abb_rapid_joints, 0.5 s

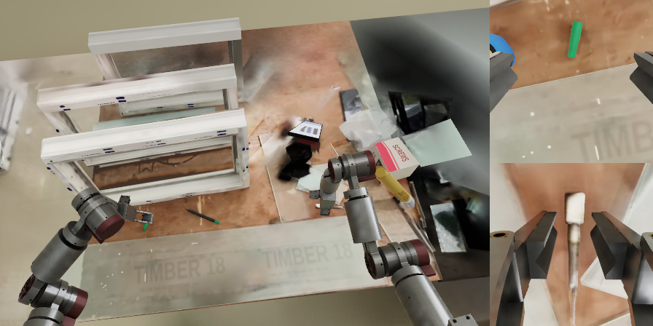R joints 158 -80 -84 -40 -4 102 -75, 546 -333 21, 12 -9 -99, 97 -18 13, 28. L joints 21 80 -51 -70 -41 108 -39, 530 287 117, 23 -4 -97, -21 -98 -1, 81. Camera 68 -41 1226, 49 -3 -87, -11 -99 -2
T_ROB_R: MoveAbsJ [158.4,-80.3,-83.9,-40.3,-3.5,102.3,-75.1], vmax, fine, tool0;
T_ROB_R: g_MoveTo 27.7;
T_ROB_L: MoveAbsJ [21.1,79.7,-50.7,-70.3,-41.5,108.0,-39.4], vmax, fine, tool0;
T_ROB_L: g_MoveTo 80.9;

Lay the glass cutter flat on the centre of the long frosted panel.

T_ROB_R: MoveAbsJ [157.6,-81.5,-80.7,-40.4,-6.8,101.4,-76.4], vmax, fine, tool0;
T_ROB_R: g_MoveTo 26.9;
T_ROB_L: g_MoveTo 82.3;
